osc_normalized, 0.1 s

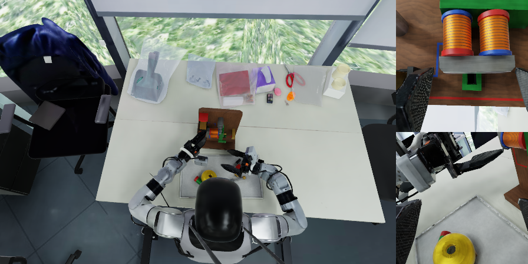R 262 -47 138, 33 94 -8, 84 -33 -44, 83. L 346 45 163, 76 -65 0, -1 -1 -100, 68. Camera -33 51 1038, 41 2 -91, 4 -100 -1

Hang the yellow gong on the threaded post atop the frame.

[-0.042, 0.023, -0.064, -0.112, -0.068, 0.131, -1.00, -0.010, 0.013, -0.002, 0.000, 0.000, 0.000, -0.63]
